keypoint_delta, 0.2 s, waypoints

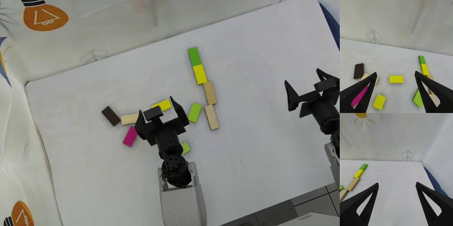R 353 1106 290, -32 37 87, 94 -1 35, 89. L -39 1142 219, -26 47 84, 92 -16 36, 89. Camera 1251, 0 98 18, 100 0 0

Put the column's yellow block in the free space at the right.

R500500500504500501496500498 L525506538509509494508513497
